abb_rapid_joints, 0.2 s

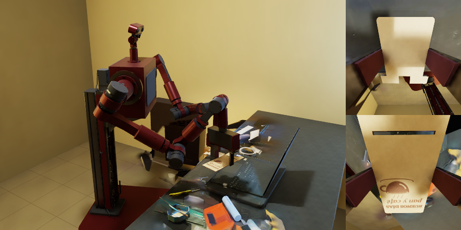R joints 147 -98 -78 -88 -23 137 -64, 532 -313 181, 9 -2 -100, 71 -70 8, 87. L joints -120 -115 142 -73 -10 111 -32, 495 32 41, 0 1 -100, -46 -89 -1, 64. Torso joints 545. Base. Camera 476 -1604 867, -13 93 -34, 99 14 0
T_ROB_R: MoveAbsJ [146.9,-97.9,-78.3,-88.1,-22.8,136.9,-63.7], vmax, fine, tool0;
T_ROB_R: g_MoveTo 87.2;
T_ROB_L: MoveAbsJ [-120.3,-115.4,142.4,-73.3,-10.5,110.9,-32.3], vmax, fine, tool0;
T_ROB_L: g_MoveTo 63.9;
Set_torso [545.4];
Set_base [0.0,0.0,0.0];

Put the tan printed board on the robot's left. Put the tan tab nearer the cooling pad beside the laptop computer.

T_ROB_R: g_MoveTo 46.4;
T_ROB_L: MoveAbsJ [-120.0,-115.2,142.5,-72.2,-10.3,109.3,-32.3], vmax, fine, tool0;
T_ROB_L: g_MoveTo 23.4;
